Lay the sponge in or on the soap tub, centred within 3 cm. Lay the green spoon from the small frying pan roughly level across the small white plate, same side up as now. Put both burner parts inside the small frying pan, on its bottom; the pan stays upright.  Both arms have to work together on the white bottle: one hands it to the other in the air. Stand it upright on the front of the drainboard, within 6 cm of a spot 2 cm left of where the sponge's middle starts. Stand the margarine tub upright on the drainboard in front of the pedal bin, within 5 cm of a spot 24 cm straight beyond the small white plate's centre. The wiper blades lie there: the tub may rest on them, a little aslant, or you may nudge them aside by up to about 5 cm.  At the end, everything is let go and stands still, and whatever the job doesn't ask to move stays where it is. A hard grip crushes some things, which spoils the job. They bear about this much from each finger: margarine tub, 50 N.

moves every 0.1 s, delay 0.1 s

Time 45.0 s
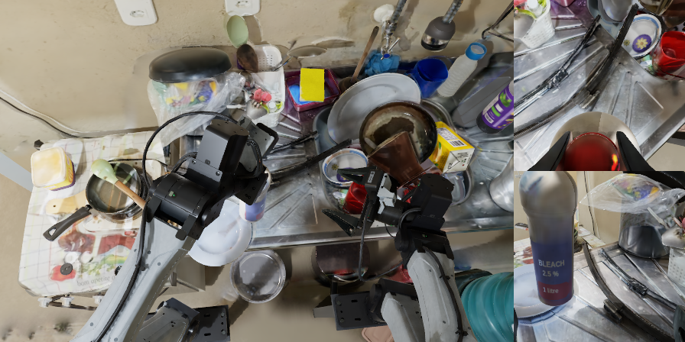C567 R537672313410512541542503591097 L499652320538576553581500442027

L539466509513512490490
L534463508514511490490
L533462507514511490490
L532463506513511490490
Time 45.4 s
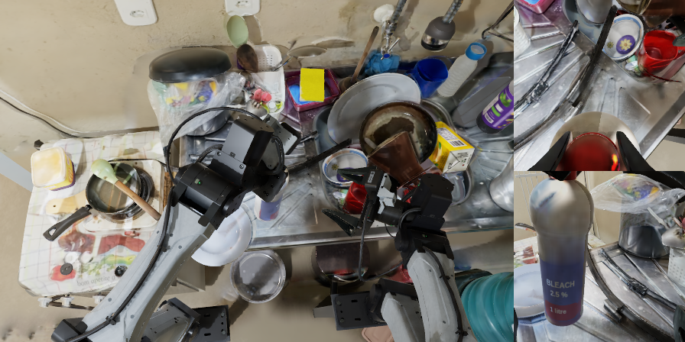C567 R537672313410512541542503591097 L509655321544576548575499434027

L529464506512510490490
L526463505512509490490
L522463505512508490490
L521463504512508490490
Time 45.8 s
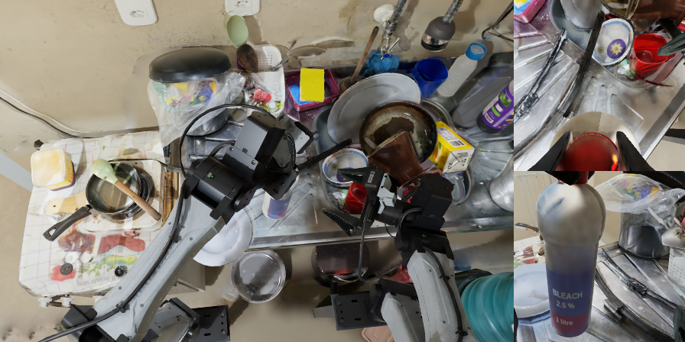C567 R537672313410512541542503591097 L514655322546576545571498430027

L521463504512508490490
L522464504512508490490
L523464504512508490490
L520463504512507490490
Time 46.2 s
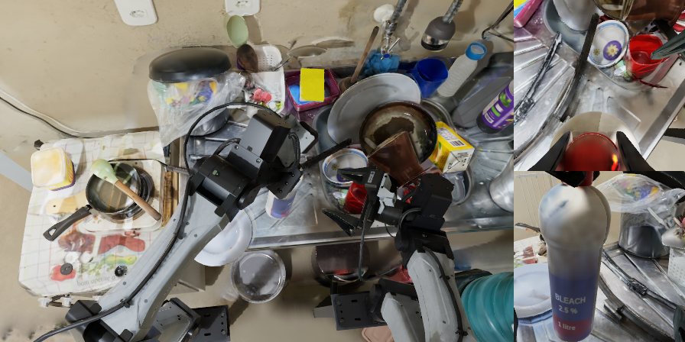C567 R537672313410512541542503591097 L517656322548576544569498428027

L517462504512506490490
L515462504512506490490
L514462504512505490490
L514463504511505490490
